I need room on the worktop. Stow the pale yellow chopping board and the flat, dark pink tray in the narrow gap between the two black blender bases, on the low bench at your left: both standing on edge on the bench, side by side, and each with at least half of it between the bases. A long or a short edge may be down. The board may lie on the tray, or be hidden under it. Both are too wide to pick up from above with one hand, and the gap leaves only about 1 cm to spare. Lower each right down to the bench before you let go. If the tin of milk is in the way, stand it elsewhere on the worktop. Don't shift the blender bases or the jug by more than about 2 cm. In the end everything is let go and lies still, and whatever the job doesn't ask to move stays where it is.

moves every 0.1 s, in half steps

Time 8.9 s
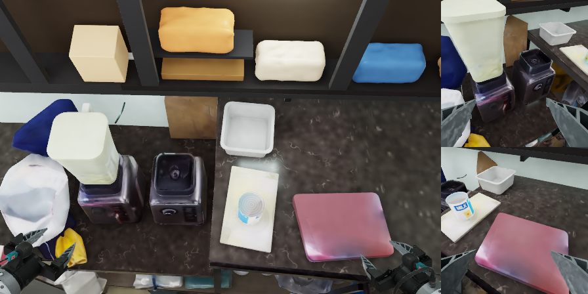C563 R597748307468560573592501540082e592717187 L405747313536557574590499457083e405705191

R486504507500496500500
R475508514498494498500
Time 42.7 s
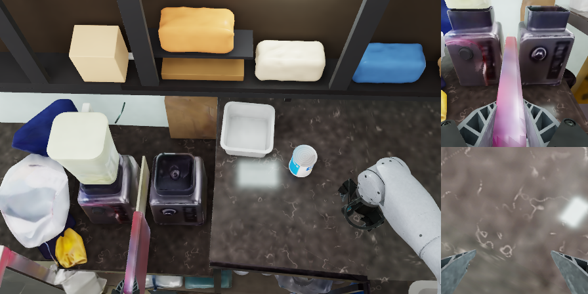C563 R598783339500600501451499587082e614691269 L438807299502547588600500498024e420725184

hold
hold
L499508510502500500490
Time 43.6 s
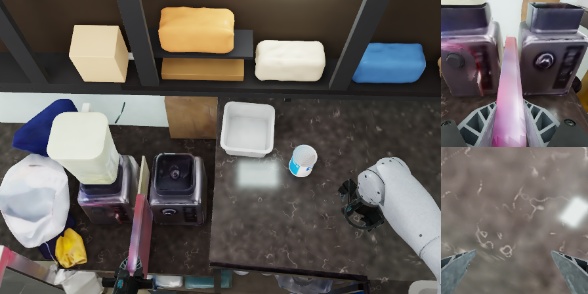C563 R598783339500600501451499587082e614691269 L438811317502548588600499498024e419741194

L501498600
L501498600
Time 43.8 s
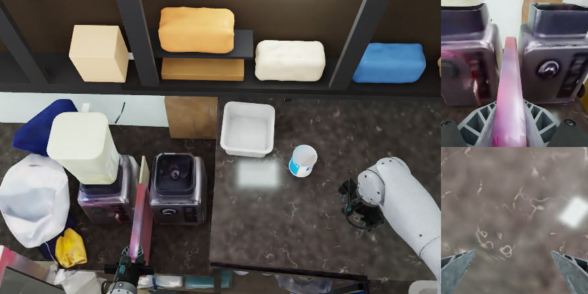C563 R598783339500600501451499587082e614691269 L438811326502548588600499498024e419748200

L501496600
L501498592
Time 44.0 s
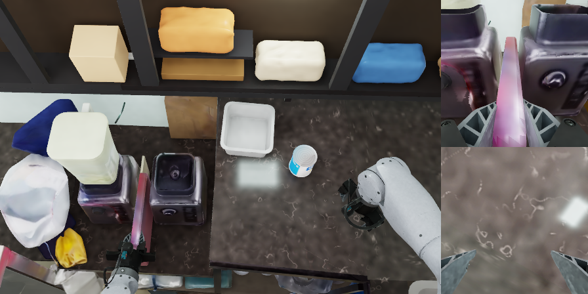C563 R598783339500600501451499587082e614691269 L439811335502547588600500498024e419754206

L500500586
L502502576
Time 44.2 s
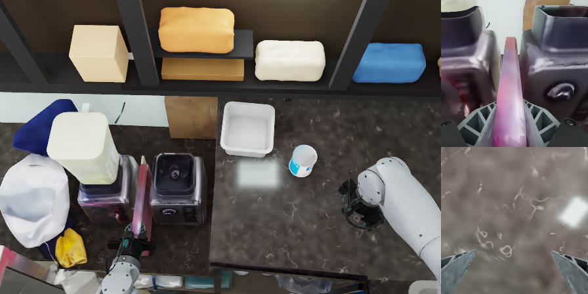C563 R598783339500600501451499587082e614691269 L438812343502547588600500498024e420759213

L503502570
L502504558
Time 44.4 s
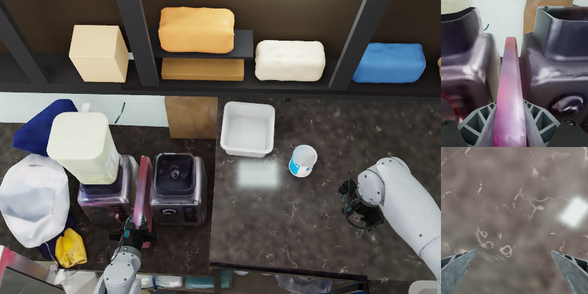C563 R598783339500600501451499587082e614691269 L439812349502547588600500498024e421762218

L502508550
L502512530
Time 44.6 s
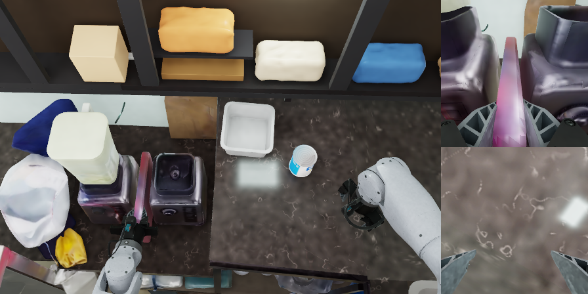C563 R598783339500600501451499587082e614691269 L439813353502547588600500498024e421764222

L501516516
L502510506
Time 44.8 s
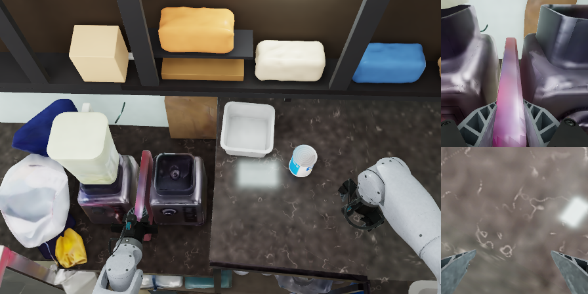C563 R598783339500600501451499587082e614691269 L439814355502546589600500498024e422765223

L502506502
L502506498
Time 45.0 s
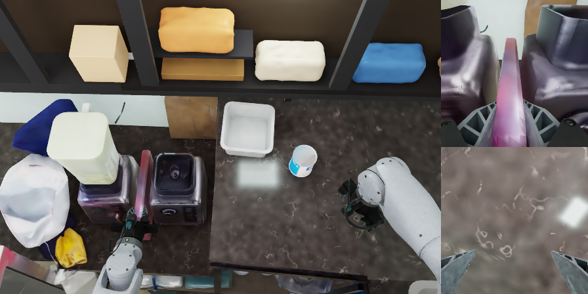C563 R598783339500600501451499587082e614691269 L439814355502546589600500498024e422765223

L502506498
L502506498
L502506498
L500506496
L500506496
L500504498498500500514
L500504498498500500512
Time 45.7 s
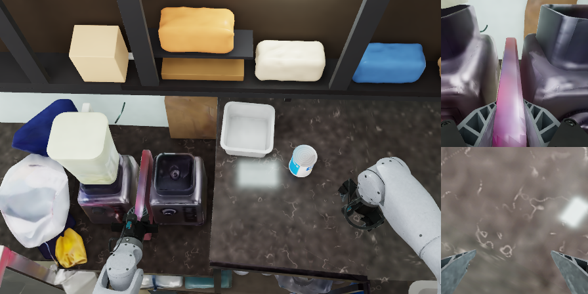C563 R598783339500600501450499587082e614691269 L439815355502546589600500498029e422765224

L500504498498500500511
hold
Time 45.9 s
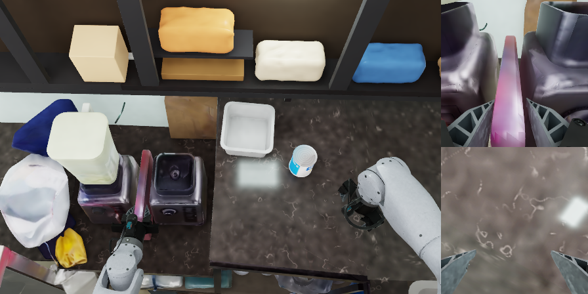C563 R598783339500600501450499587082e614691269 L439815355502547588600500498035e422765223

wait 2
L499494490
L499488480
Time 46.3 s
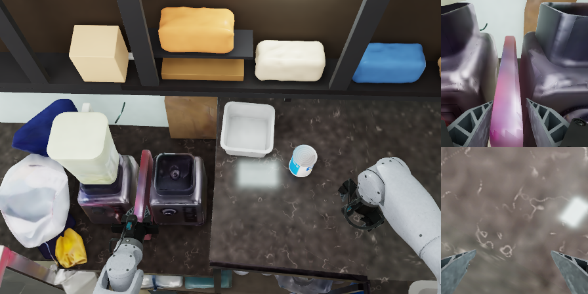C563 R598783339500600501450499587082e614691269 L439814354502547588600500498035e422764222

L499476454
L497466434
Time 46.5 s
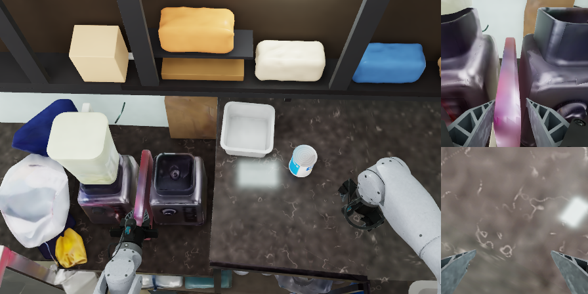C563 R598783339500600501450499587082e614691269 L439812349502547588600499498035e421762218

L498462424
L496460424
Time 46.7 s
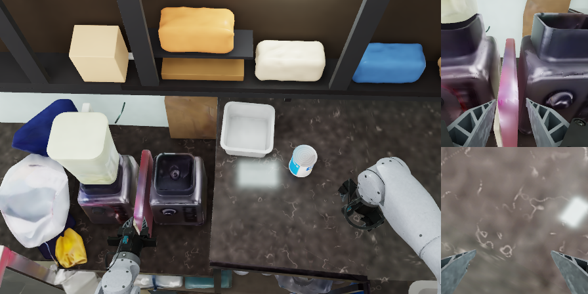C563 R598783339500600501450499587082e614691269 L439808342502547588600499498035e420758211

L498470444
L497482462
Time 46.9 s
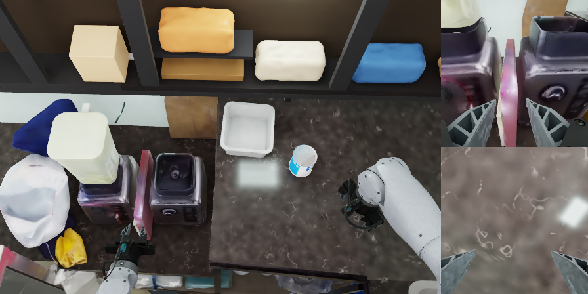C563 R598783339500600501450499587082e614691269 L439805336502547588600499498035e420754206

L499490484
L500496494
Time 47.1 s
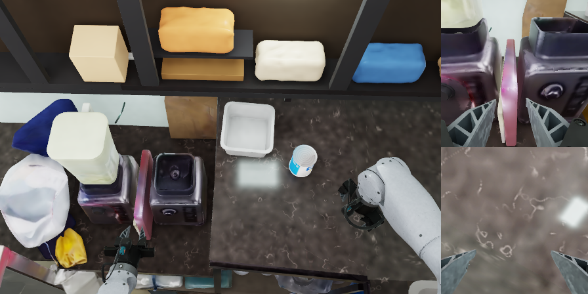C563 R598783339500600501450499587082e614691269 L439805335502547588600499498035e420753204

hold
hold
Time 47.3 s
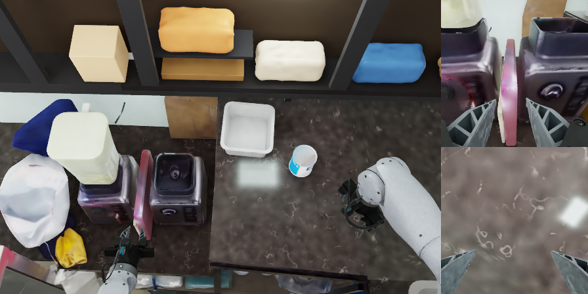C563 R598783339500600501450499587082e614691269 L439805335502547588600499498035e420753204

hold
hold
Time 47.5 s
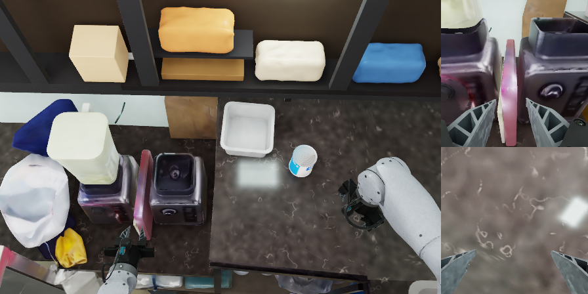C563 R598783339500600501450499587082e614691269 L439805335502547588600499498035e420753204

hold
hold
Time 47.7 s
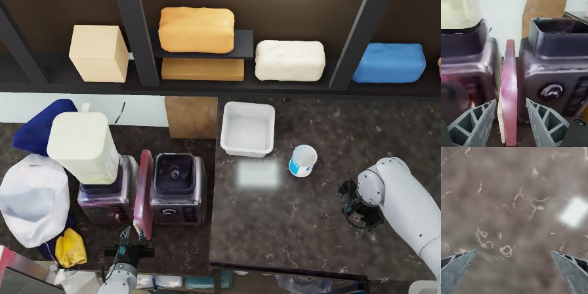C563 R598783339500600501450499587082e614691269 L439805335502547588600500498035e419753204

hold
hold
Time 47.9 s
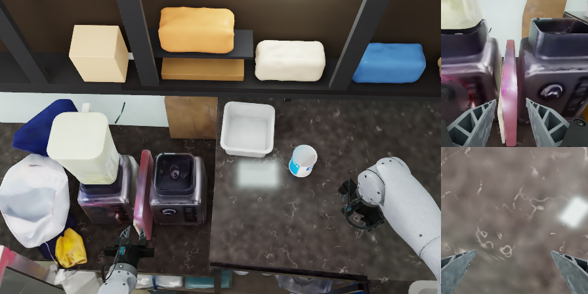C563 R598783339500600501450499587082e614691269 L439804335502547588600500498035e419753204

hold
hold
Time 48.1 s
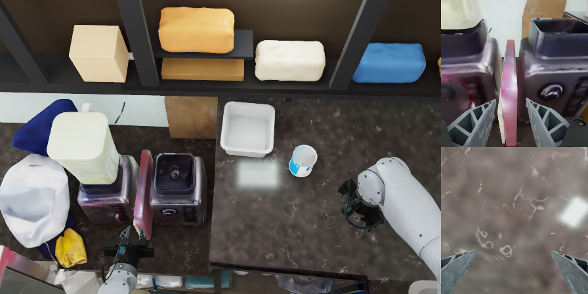C563 R598783339500600501450499587082e614691269 L439804335502547588600500498035e419753204

hold
hold
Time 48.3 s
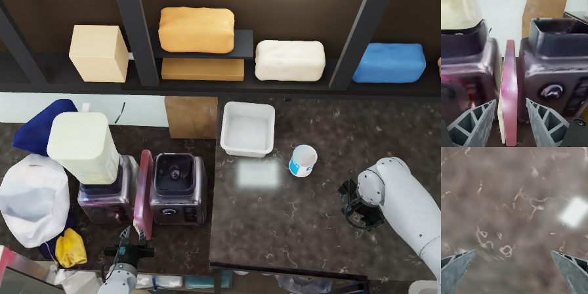C563 R598783339500600501450499587082e614691269 L439804335502547588600500498035e419753204

done
